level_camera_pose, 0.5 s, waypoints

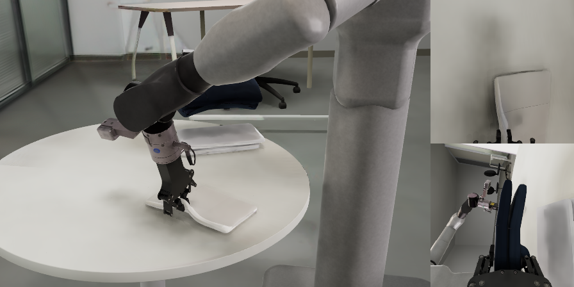R -5 384 1387, -30 15 -94, -5 98 17, 41. L -68 509 919, 16 93 32, 52 -35 77, 10. Camera 545, 0 38 92, 100 0 0
R499596597470515406495598517041 L483627480516593532552465577010

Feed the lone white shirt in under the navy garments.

R499596597470515406495598517000 L491610486510578562530439573000
